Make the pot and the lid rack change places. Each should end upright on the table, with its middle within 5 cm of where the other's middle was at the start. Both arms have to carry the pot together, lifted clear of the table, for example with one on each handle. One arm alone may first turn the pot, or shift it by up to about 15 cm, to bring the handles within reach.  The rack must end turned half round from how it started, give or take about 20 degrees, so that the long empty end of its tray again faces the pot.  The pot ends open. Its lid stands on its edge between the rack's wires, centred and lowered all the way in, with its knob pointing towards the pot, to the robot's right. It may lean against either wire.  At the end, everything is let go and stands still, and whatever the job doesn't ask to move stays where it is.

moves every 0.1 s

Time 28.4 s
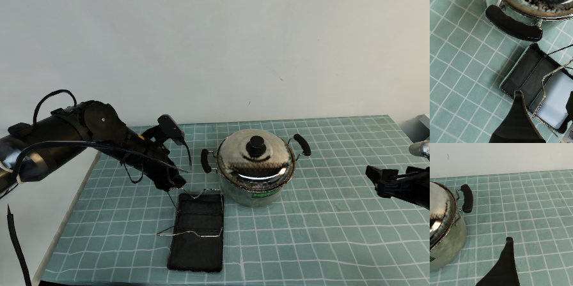C548 R585590306506557582600500493070 L472600312539591514549493413046

L503502488503531492500
L504503490504530491500
L505504491504528490500
L505503493503522490500
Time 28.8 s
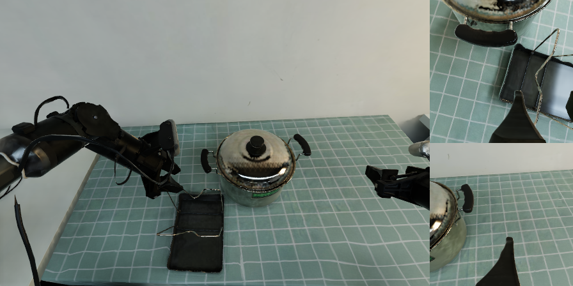C548 R585590306506557582600500493070 L473601310549587505519495402046

L504502494501516491500
L503500496500509494500
L503498496499504496500
L502498497499502497500
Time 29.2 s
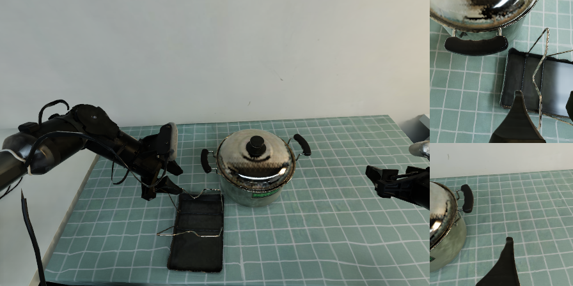C548 R585590306506557582600500493070 L473602310553585502508497400046

L502498497498501497500
L502498497498501498500
L502498497498500498500
L501498498
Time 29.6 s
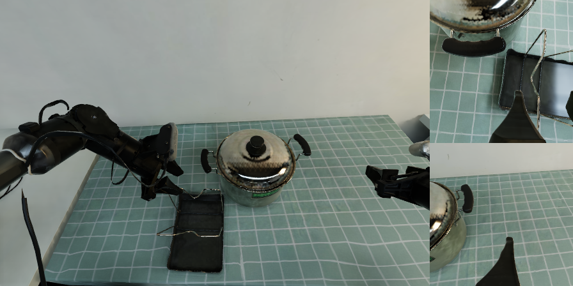C548 R585590306506557582600500493070 L474602309553584500507496400046

L501498499
hold
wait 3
L505509499500501502500
L509519499499501504500
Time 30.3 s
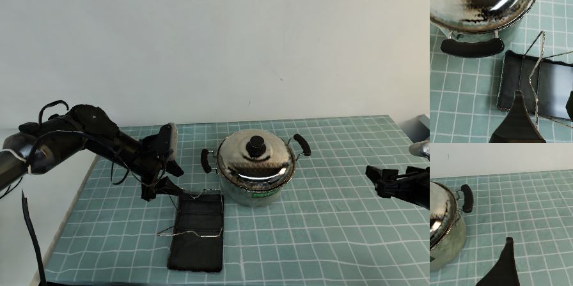C548 R585590306506557582600500493070 L475602308554584499507494400046

L516532498498501507500
L519541499498501509500
L518539499499501509486
L515534500500501508486
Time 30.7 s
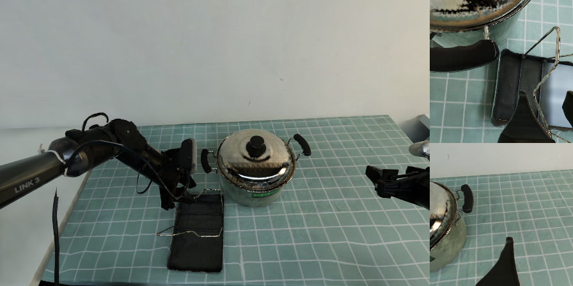C548 R585590306506557582600500493070 L480613307549587495505491401039

L510524501501500505491
L506516501501500503500
L503509501501500502486
L501505501501500502487
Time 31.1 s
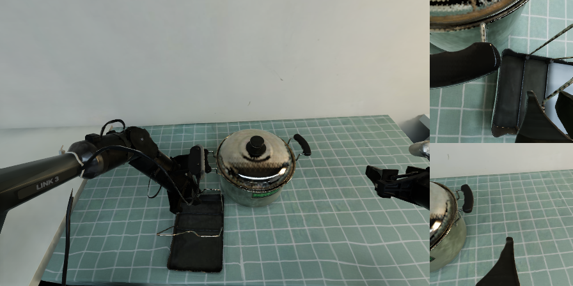C548 R585590306506557582600500493070 L483619307545589495505491401021

L501503501501500501494
L500502501
L500502501
L500502501
L500502501501500501481
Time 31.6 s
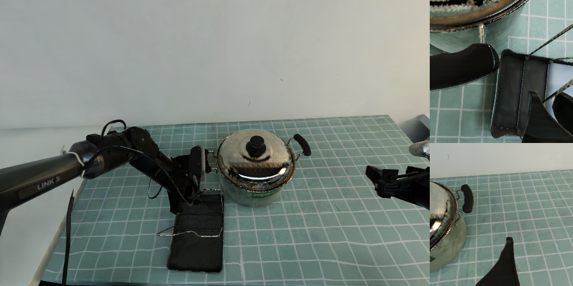C548 R585590306506557582600500493070 L483619307545589494505491401019

L500502500501500501481
L500501500500500501495
hold
hold
